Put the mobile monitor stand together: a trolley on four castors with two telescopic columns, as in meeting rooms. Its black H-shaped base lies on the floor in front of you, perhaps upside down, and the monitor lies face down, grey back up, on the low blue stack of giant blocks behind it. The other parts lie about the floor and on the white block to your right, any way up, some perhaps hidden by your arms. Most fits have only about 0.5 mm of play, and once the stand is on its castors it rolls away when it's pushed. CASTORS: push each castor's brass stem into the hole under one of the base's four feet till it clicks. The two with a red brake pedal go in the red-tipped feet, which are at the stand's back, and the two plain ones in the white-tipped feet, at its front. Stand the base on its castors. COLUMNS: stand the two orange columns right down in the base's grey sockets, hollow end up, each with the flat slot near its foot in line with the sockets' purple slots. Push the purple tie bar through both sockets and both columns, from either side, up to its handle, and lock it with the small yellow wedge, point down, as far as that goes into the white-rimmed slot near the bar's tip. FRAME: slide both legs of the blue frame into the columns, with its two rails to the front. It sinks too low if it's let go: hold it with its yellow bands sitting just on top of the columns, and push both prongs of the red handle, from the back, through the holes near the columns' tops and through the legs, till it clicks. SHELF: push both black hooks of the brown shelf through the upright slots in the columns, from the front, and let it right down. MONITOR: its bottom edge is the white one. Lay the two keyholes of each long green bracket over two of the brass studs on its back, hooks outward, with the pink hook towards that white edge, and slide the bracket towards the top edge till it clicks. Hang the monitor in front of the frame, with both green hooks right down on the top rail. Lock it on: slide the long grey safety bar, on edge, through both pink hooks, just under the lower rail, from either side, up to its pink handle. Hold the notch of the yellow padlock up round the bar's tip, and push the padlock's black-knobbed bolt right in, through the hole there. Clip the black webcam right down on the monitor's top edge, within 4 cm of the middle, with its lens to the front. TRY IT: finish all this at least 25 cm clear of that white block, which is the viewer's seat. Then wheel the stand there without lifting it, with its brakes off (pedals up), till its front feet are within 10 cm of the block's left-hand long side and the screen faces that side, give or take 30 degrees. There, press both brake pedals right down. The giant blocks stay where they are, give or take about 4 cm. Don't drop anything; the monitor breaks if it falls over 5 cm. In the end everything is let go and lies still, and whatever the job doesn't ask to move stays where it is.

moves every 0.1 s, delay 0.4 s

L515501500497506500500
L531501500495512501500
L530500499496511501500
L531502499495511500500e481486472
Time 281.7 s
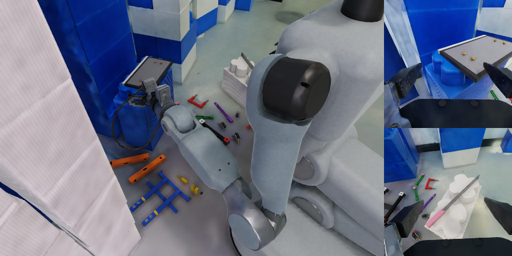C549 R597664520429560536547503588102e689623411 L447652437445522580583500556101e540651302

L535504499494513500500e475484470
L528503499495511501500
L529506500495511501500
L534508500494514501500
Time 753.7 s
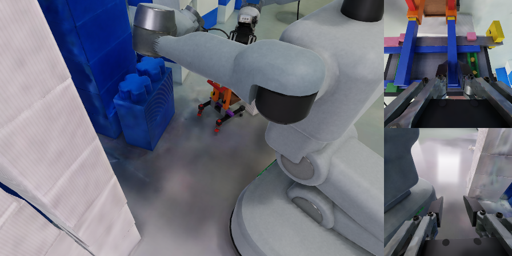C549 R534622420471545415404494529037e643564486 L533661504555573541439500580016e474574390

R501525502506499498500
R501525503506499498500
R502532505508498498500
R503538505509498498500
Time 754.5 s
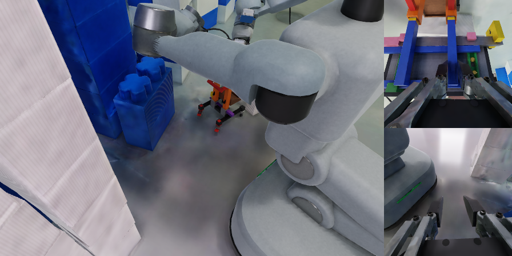C549 R534646424477564427403492524037e635565488 L533661504555573541439500580016e474574390

R504524504506499498500e494508501
R504524504506498498500e495509501
R504531507508498498500
R505536508509498498500
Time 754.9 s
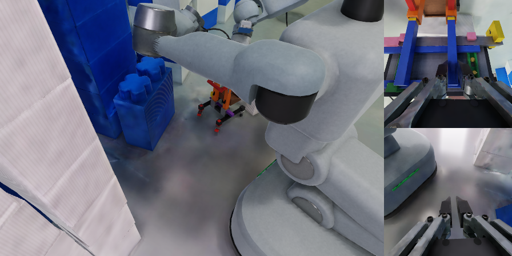C549 R535657427480572433403493521004e632566489 L533661504555573541439500580016e474574390

R505524505505499498500
R504524505505499498500
R504532510509498498500
R506537510510498497500
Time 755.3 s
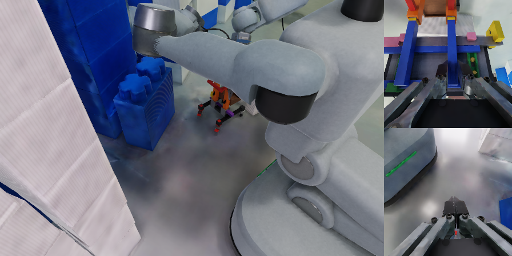C549 R537669430483579442402492518002e629569489 L533661504555573541439500580016e474574390

R504524506506498498500
R504523508506498498500
R503530513509498498500
R505536513510498498500
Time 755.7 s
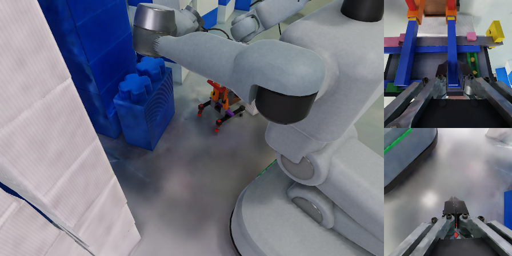C549 R538680434486586450401493516002e625570489 L533661504555573541439500580016e474574390

R504524507506499498500
R504524508507499498500
R501530514510498498500
R503535514510497497500
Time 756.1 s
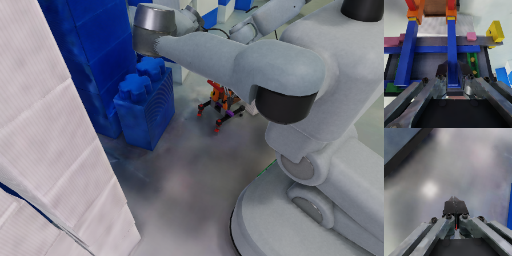C549 R539691439489591461401493512002e620572489 L533661504555573541439500580016e474574390

R502523509506498498500
R501523509507499498500
R498530515511498497500
R498535514511497497500
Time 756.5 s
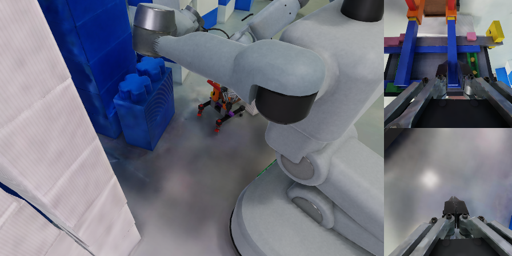C549 R540702444492596472401495509002e614575489 L533661504555573541439500580016e474574390

R499523510507498498500
R498523510507499498500
R492529514511498498500
R492534514512497497500
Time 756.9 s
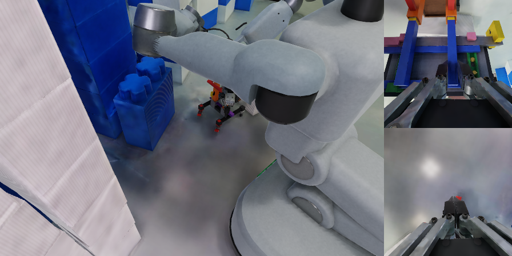C549 R539712449495599484400496506002e606579488 L533661504555573541439500580016e474574390

R496523509507498498500
R495521509506499498500
R492522510507499498500
R492522506507498498500
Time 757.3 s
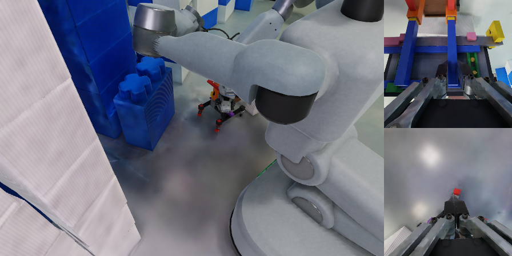C549 R536722454498600498400499504002e597584485 L533661504555573541439500580016e474574390

R496519507506499498500
R498513505504499499500
R499511503
R499511502e502513497
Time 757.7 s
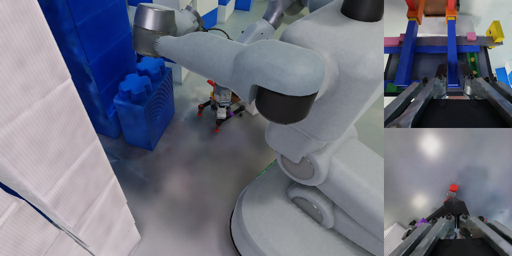C549 R533730458500600507400500502002e589589481 L533661504555573541439500580016e474574390

R500511501e503513497
R501509500
R500508501
R499508501501500500500
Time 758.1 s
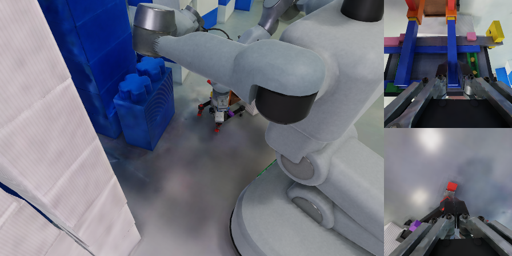C549 R532734460501599511400501501002e586592479 L533661504555573541439500580016e474574390

R499509500
R500506500
R500503500
Re503506499
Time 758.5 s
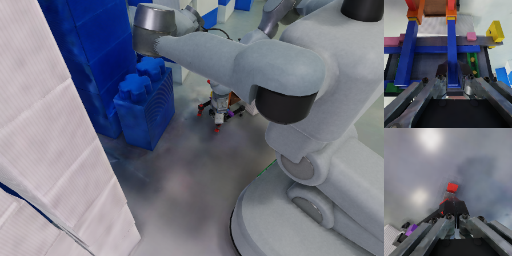C549 R532737460501599511400501502002e586595478 L533661504555573541439500580016e474574390

Re503506499
R501502498
hold
hold
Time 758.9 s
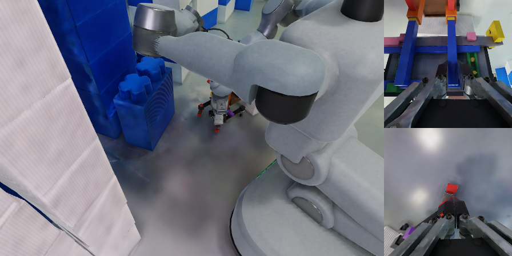C549 R532739461501599512400501501002e586597478 L533661504555573541439500580016e474574390

hold
R501503499
R502506497
R501506497
R501506496
R500507497
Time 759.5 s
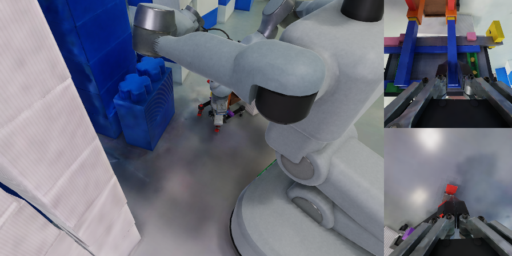C549 R532739460501599511400501502002e587598478 L533661504555573541439500580016e474574390

R501506497
R501505498e504510498
R500506499e505510498
R501506498
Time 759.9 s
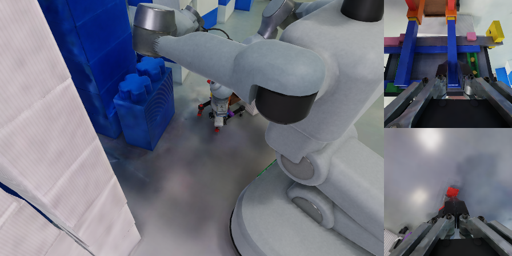C549 R532742459501599511400501502002e587600477 L533661504555573541439500580016e474574390

R501505500
R500505500
R500506500
R500506499
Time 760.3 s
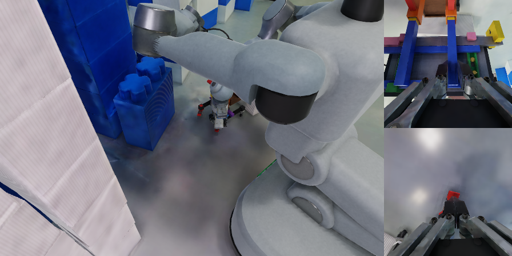C549 R533744459501599511400501502002e587603476 L533661504555573541439500580016e474574390

R500506500
R501506500e505510497
R500500500
R500500500
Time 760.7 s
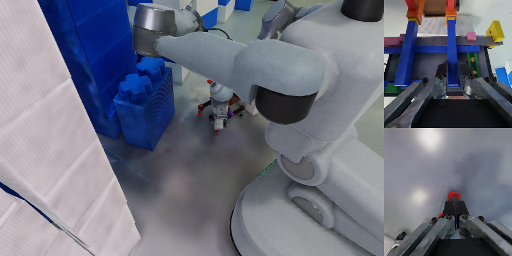C549 R532745459501599511400501502002e588604476 L533661504555573541439500580016e474574390

hold
hold
R500502500
R500504500
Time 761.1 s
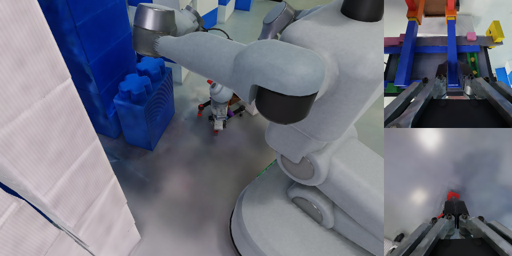C549 R532746459501599511400501501002e588606475 L533661504555573541439500580016e474574390

R501504500
R500500500
R500500500
hold
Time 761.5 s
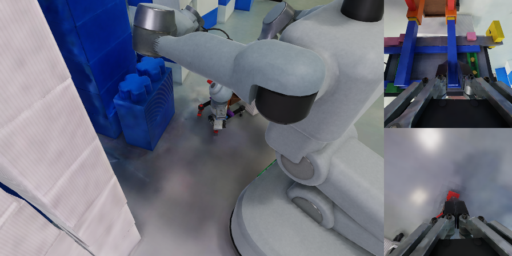C549 R531746459501599511400501501002e588606475 L533661504555573541439500580016e474574390

hold
R500487500
R499473500
R490471510503503502500
R482477518505506504500
R479486523505507504500
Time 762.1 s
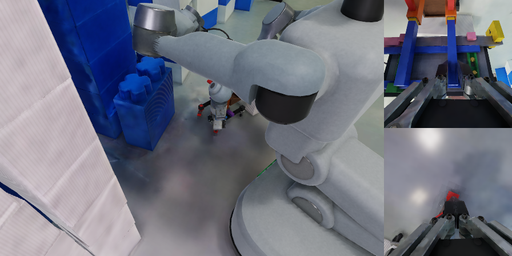C549 R532745459502599511400502502002e588605476 L533661504555573542439500580016e474574390

R477492528506508504500
R478496528506508504500
R477496526506508504500
R478497527507509503500
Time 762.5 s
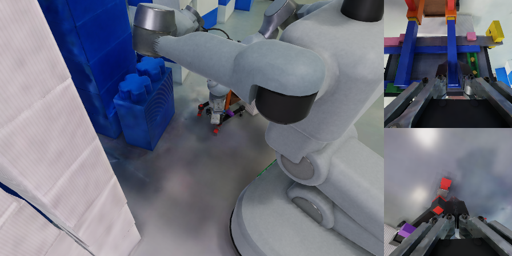C549 R526736465499599516400498508002e588601477 L533661504555573542439500580016e474574390

R477497525506508504500e494511492
R487499514503505502500e500510495
R492502512502504501500
R489503513503504502500
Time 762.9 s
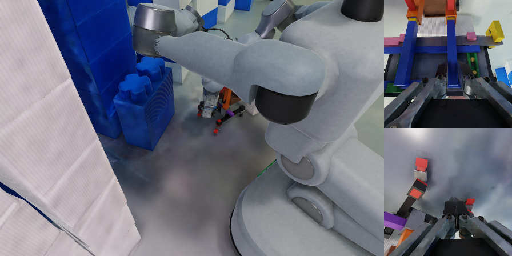C549 R518734477497596526402492520002e586602476 L533661504555573542439500580016e474574390

R488502515504504502500
R491502512503503502500
R494501507
R497504504
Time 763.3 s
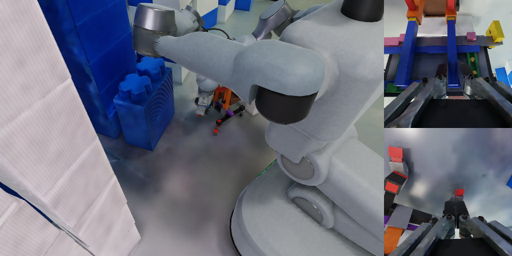C549 R513734483496595531404488526002e584605474 L533661504555573542439500580016e474574390

R497506502e502511495
R498507502e503513494
R500508501500502500500
R500507504
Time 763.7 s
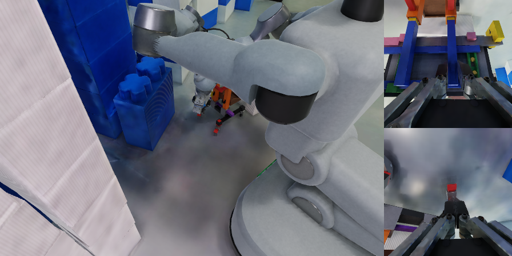C549 R511735487496594534405485528002e583607472 L533661504555573542439500580016e474574390

R498507503
R498504502
hold
R498500499
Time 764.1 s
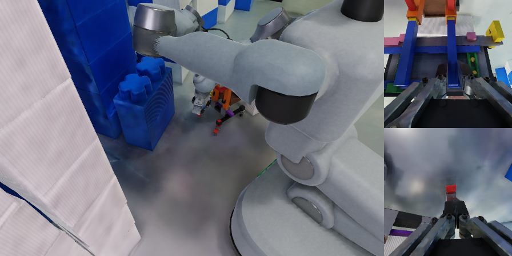C549 R510738488496594534406485529002e583610470 L533661504555573542439500580016e474574390

R498500498
hold
hold
hold
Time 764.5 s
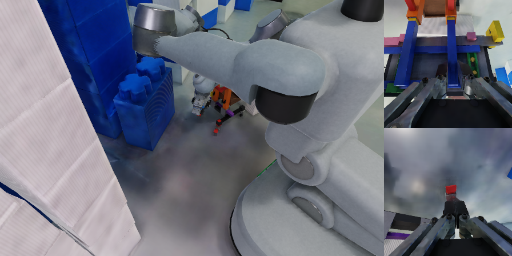C549 R510739489496594534406485529002e582611469 L533661504555573541439500580016e474574390

R499503499
R499505499
R500506499
R501507500
R501507500
R501505500
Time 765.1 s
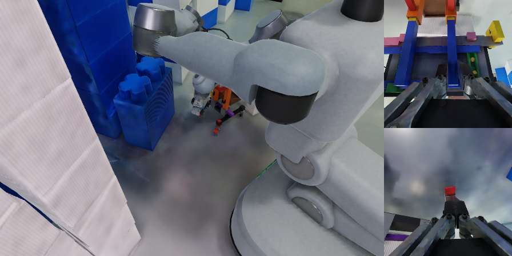C549 R510740488496594534406485529002e582611469 L533661504555573542439500580016e474574390

R500504501e505509497
R500504501e505510496
R502507499
R503506502
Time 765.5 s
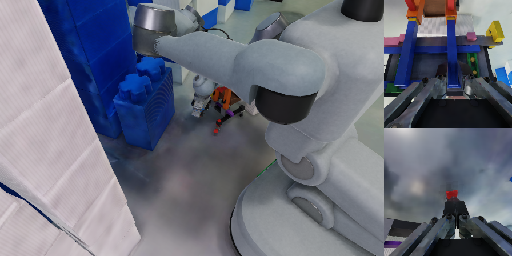C549 R510742488496594534406485529002e582613467 L533661504555573542439500580016e474574390

R501505502
R502506500
R502507500
R502507500
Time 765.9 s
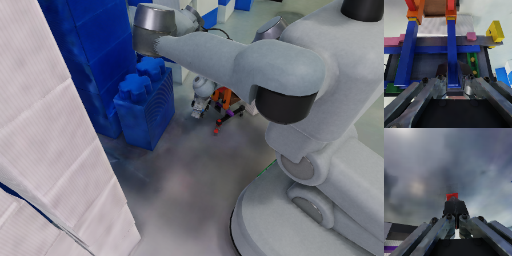C549 R509744488496594534406485529002e582616466 L533661504555573542439500580016e474574390

R503506501e504509496
R504507501e505510496
R505508500
R500500500500500500505
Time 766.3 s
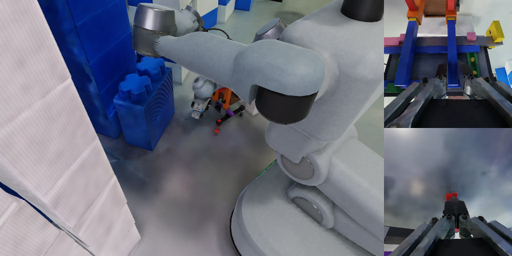C549 R509746488495594534406485529002e582617465 L533661504555573542439500580016e474574390

R500500500500500500505
R501501501500500500505
R502501502
R502500502
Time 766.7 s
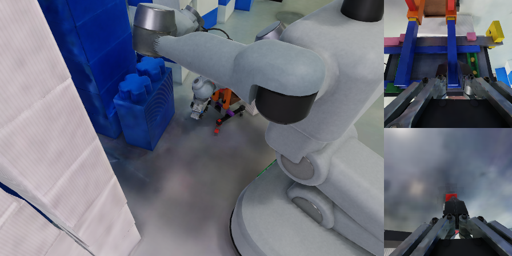C549 R508746489495594535406484529001e582619463 L533661504555573542439500580016e474574390

R502500501
R500488494 L500501500500499500518
R499475487 L500501500500499500518
R495478489 L501500499500500499516
R492479485 L493484495501500499506
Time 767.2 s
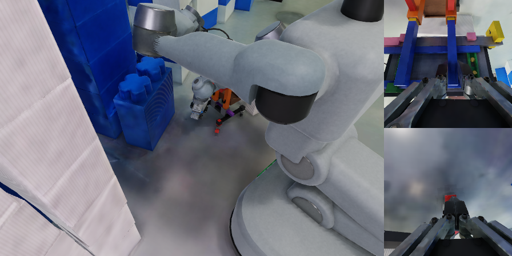C549 R508746488494594535406484528002e583618464 L533661504555573542439500580016e474574390

R493476480 L485473490
R487473473 L479463487501500499507
R485475470e495499498 L481460485501501499506e483485475
R490486480e498503497 L489472493502500499505e489493484
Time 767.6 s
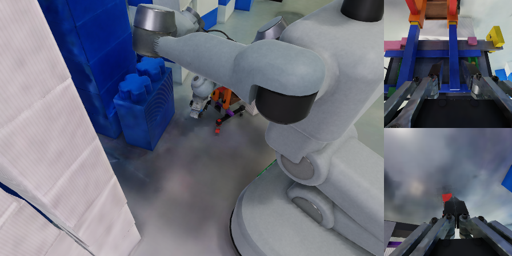C549 R507739483495594535406484529002e583615467 L532662502554574541439501579033e472573388

R496497490 L500485501
L506493502
L503493503
L503493503
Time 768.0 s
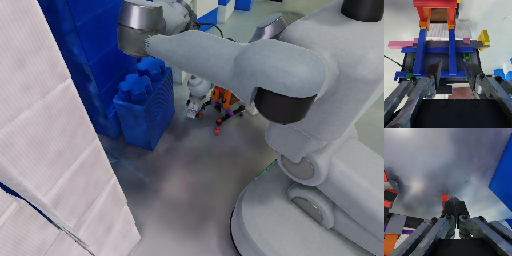C549 R502730473494594535405484528002e582613467 L523652497553574541438500579039e467568381

L503493503
L503493503
L503493503
L503493503
L502494503
L501496502
L500497501
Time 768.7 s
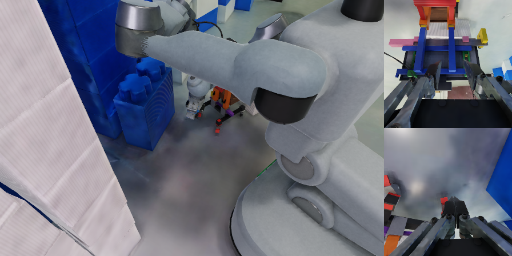C549 R502730473494594535406484528002e582614467 L524651497554573541439501579039e466568380

L500498501
L500498501
hold
hold
